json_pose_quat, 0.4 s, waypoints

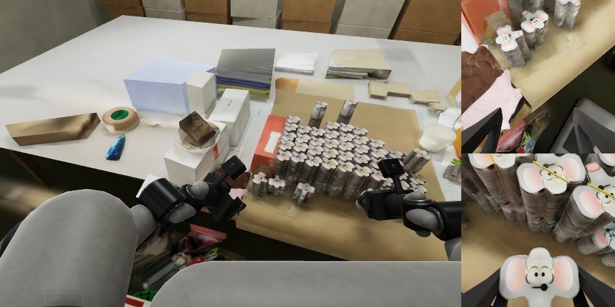R 407 -321 102, 64 6 -77, 10 -99 1, 52. L 402 52 122, 39 -59 -70, -83 -56 1, 67. Base. Camera 63 60 645, 69 1 -72, 0 -100 -1
{"right": {"position": [0.407, -0.321, 0.102], "rotation": [0.014, -0.939, -0.049, -0.340], "gripper": 0.052}, "left": {"position": [0.402, 0.052, 0.122], "rotation": [0.185, 0.816, -0.432, 0.338], "gripper": 0.067}, "base": [0.000, 0.000, 0.000]}

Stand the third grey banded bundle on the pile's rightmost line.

{"right": {"position": [0.430, -0.453, 0.124], "rotation": [0.003, -0.942, -0.006, -0.337], "gripper": 0.037}, "left": {"rotation": [0.185, 0.816, -0.431, 0.338], "gripper": 0.068}}
